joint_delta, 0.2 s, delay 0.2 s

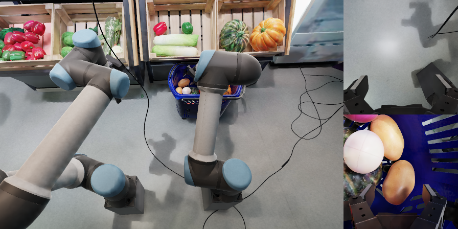R joints -191 -45 95 -152 -62 -148, 730 -140 283, 27 42 -87, 58 65 49, 65. L joints -204 -117 115 -89 -90 17, 331 252 619, 0 0 -100, -65 -76 0, 85. Camera -200 4 1271, 54 -1 -84, -4 -100 -1

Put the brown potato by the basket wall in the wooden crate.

R505516489492499505501
